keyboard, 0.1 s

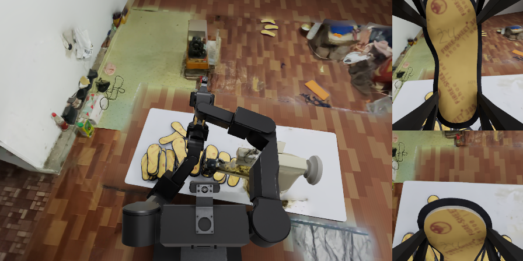R 44 936 714, 0 84 54, 99 6 -10, 66. L 33 1000 627, 11 35 93, 98 8 -15, 49. Camera 1312, 2 86 50, 100 -2 0

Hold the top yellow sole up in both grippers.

R> x7 L> z13
